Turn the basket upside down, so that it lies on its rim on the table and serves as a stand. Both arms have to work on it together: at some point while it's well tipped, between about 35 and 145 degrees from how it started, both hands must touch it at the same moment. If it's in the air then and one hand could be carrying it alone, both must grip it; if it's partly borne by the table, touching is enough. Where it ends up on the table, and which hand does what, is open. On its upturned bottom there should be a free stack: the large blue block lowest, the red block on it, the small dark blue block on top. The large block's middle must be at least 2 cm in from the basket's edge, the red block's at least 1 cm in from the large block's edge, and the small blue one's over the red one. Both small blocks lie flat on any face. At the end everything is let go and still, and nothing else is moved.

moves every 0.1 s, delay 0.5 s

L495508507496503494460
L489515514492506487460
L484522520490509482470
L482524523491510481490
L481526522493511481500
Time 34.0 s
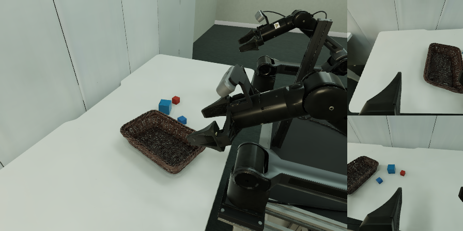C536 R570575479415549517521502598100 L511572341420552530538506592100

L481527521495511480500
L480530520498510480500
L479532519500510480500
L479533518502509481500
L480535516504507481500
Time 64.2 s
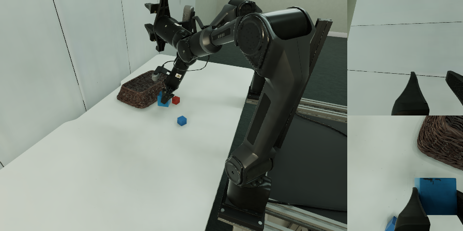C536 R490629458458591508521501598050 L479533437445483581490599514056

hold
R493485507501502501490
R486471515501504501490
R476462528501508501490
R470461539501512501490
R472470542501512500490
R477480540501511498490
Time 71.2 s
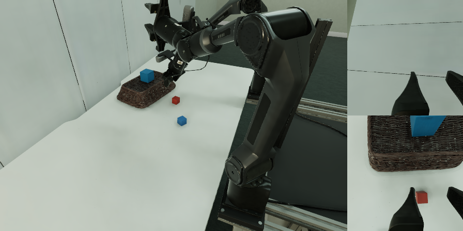C536 R497621480467590529562497579059 L479533437445483581490599514056

R508506493
R507505494498498501500
R507505494
R507505494
R507504495
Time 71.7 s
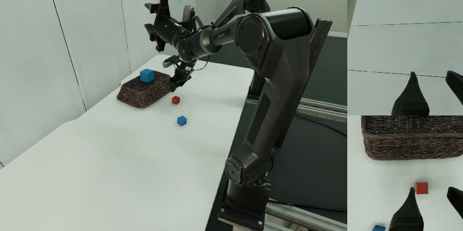C536 R503625476466590528561499579059 L479533437445483581490599514056

R506503495
R504501496
R502499496
R502499497
R502499497
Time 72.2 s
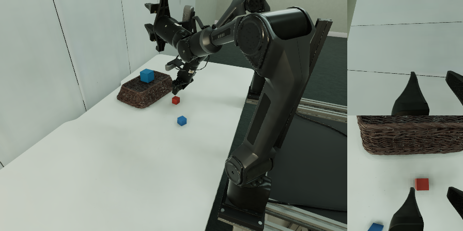C536 R506628475466590527560500580059 L479533437445483581490599514056

R502499497
R502499497
R501499498
hold
hold
hold
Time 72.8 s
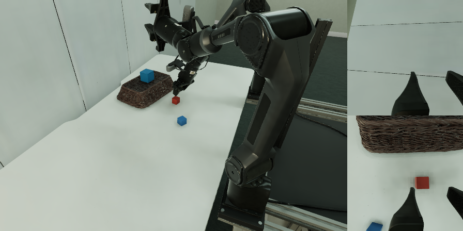C536 R506629475465590526560500580059 L479533437445483581490599514056

hold
R496511503
R491522507
R489531509
R490536510
R490530508
R491524507
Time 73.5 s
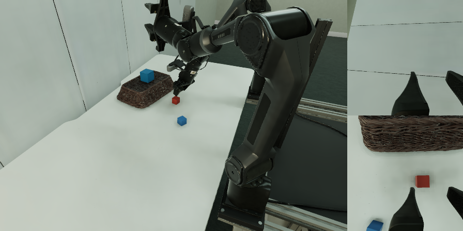C536 R507629474464590525560501580059 L479533437445483581490599514056

R493515505500501499460
R495509504500501499460
R497505503500501499460
R498504503500501499472
R499504503500501499473
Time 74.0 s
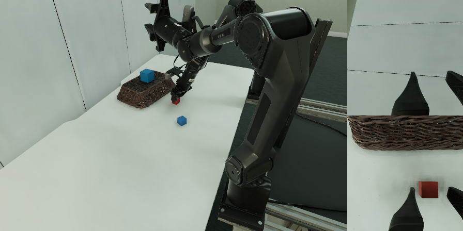C536 R504639476464590525558501581059 L479533437445483581490599514056

R499504503500501499473
R500493502
R501482501
R501469501
R500457502
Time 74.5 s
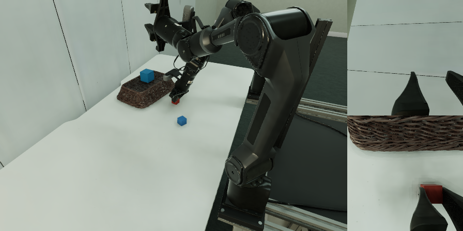C536 R502641476464590525559502581028 L479533437445483581490599514056

R500466502
R501480502
R501491502
R501494501
R500494501
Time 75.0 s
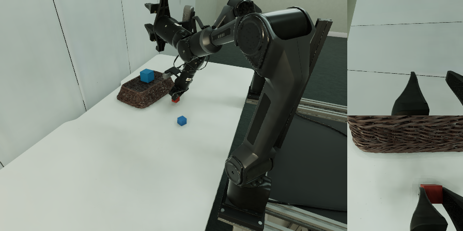C536 R502637477465591524559501581028 L479533437445483581490599514056

R500494502
R500495501
R499496500
R500498500
hold
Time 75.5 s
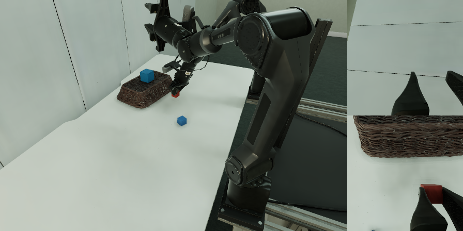C536 R502631477466591524559501581028 L479533437445483581490599514056

hold
hold
hold
R492485503501500501490
R484470507502501502490
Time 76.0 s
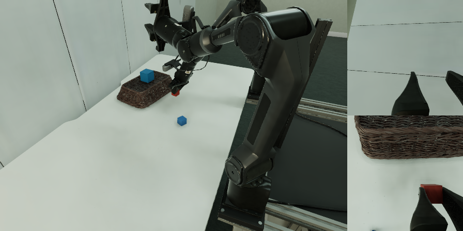C536 R502630477465590525560501580028 L479533437445483581490599514056

R471458514503501502490
R463455520503502502490
R460457526
R460461528
R462466530501500497490
R462469532501499497490
R466477531500497497490
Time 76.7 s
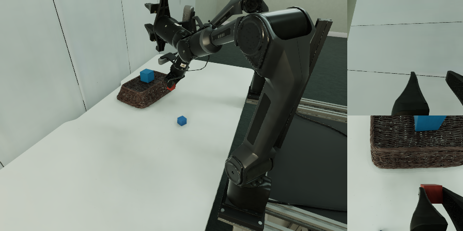C536 R495620479463589527560501580028 L479533437445483581490599514056

R470484530499495497490
R474490527499495497490
R484498518499496497490
R490512513499497497490
R492521511499498498490
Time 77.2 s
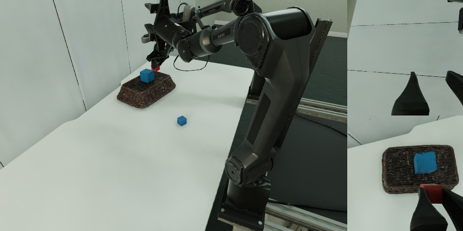C536 R477601491461588529561501579028 L479533437445483581490599514056

R491525509
R490522508
R491518507
R493515505
R494514503
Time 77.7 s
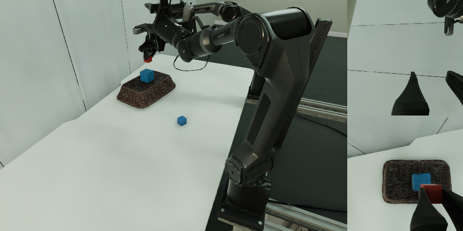C536 R469597499462589525557501582028 L479533437445483581490599514056

R496516502500499500490
R497518503
R498518503
R498516503
R498513503
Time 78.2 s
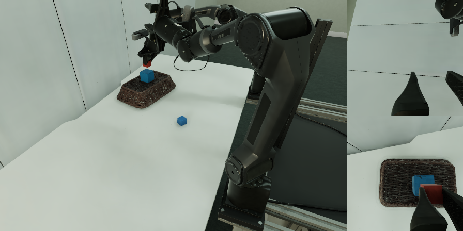C536 R467603501463589524556501583028 L479533437445483581490599514056

R498511503
R498509503
R498509503
R498509503
R498509503
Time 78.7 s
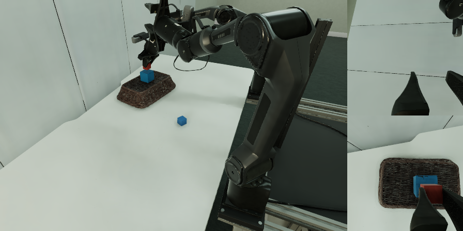C536 R467606500463590524555501583028 L479533437445483581490599514056

R499508503
R500505503
R499502502
hold
hold
hold
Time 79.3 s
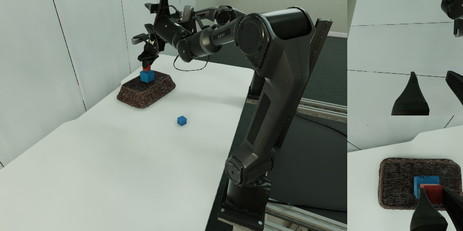C536 R467608501463590524555501584028 L479533437445483581490599514056

R500498500
R500498500
hold
hold
hold
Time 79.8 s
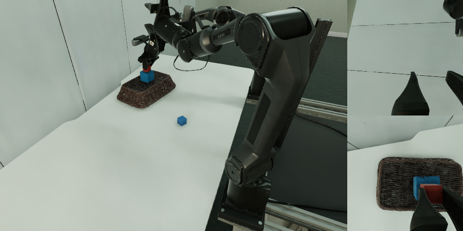C536 R467609501463590524555500584028 L479533437445483581490599514056

hold
R498499502
R497500505
R497502506
R498506505
R499507503500500500526
R498505501500499500526
R499503500500499500521
R501504500
R501504500
R501504500
R501504500
